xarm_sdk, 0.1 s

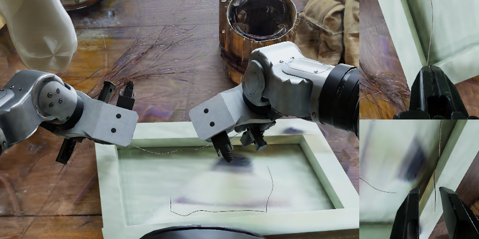R 301 -41 103, 1 15 -99, 91 41 7, 21. L 292 150 105, 10 -34 -94, -93 30 -21, 0. Camera -3 -1 712, 47 8 -88, 4 -100 -6
right.set_servo_cartesian([300.8, -41.4, 103.3, 175.7, -7.6, 114.8])
right.set_gripper_position(218)
left.set_servo_cartesian([291.6, 150.0, 105.1, -167.6, -16.5, -111.6])
left.set_gripper_position(0)

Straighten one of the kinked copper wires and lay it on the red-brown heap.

right.set_servo_cartesian([299.7, -38.1, 108.5, 175.2, -7.7, 116.2])
right.set_gripper_position(230)
left.set_servo_cartesian([290.9, 149.7, 105.1, -166.8, -16.7, -112.8])
